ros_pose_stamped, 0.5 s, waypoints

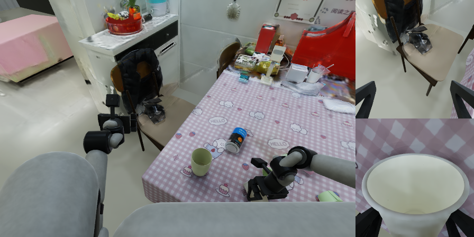R 305 -235 31, -11 26 -96, 14 -95 -27, 71. L 557 280 194, 87 1 -50, 0 -100 -1, 89. Base. Camera 62 58 698, 70 0 -72, 0 -100 0
right_pose: {position: {x: 0.3051, y: -0.2350, z: 0.0312}, orientation: {x: -0.987, y: -0.076, z: 0.044, w: 0.133}}
right_gripper: {position: 0.0712}
left_pose: {position: {x: 0.5570, y: 0.2798, z: 0.1935}, orientation: {x: -0.866, y: 0.003, z: -0.500, w: 0.005}}
left_gripper: {position: 0.0894}
base: {forward: 0.0000, left: 0.0000, turn_left: 0.000}

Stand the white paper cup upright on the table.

right_pose: {position: {x: 0.3067, y: -0.2345, z: 0.0319}, orientation: {x: -0.987, y: -0.075, z: 0.042, w: 0.135}}
right_gripper: {position: 0.0600}
left_pose: {position: {x: 0.5569, y: 0.2797, z: 0.1933}, orientation: {x: -0.866, y: 0.004, z: -0.499, w: 0.006}}
left_gripper: {position: 0.0892}
